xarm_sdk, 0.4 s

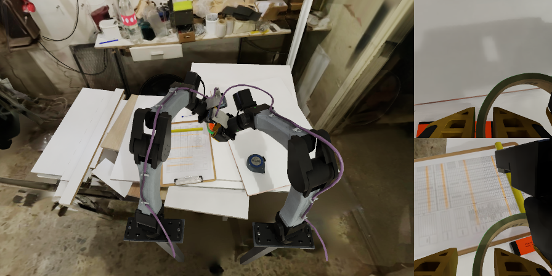R 347 24 131, 13 70 -70, 99 -13 5, 25. L 429 13 131, 12 -72 -68, -99 -15 -1, 11. Camera -162 37 849, 56 2 -83, 4 -100 0
right.set_servo_cartesian([346.7, 24.4, 131.4, 175.8, -45.4, 85.7])
right.set_gripper_position(226)
left.set_servo_cartesian([428.7, 13.5, 131.3, -179.2, -46.8, -81.9])
left.set_gripper_position(96)

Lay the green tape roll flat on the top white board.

right.set_servo_cartesian([349.3, 23.9, 130.0, 175.7, -44.3, 85.3])
right.set_gripper_position(0)
left.set_servo_cartesian([429.9, 13.0, 132.0, -179.5, -47.1, -81.6])
left.set_gripper_position(0)
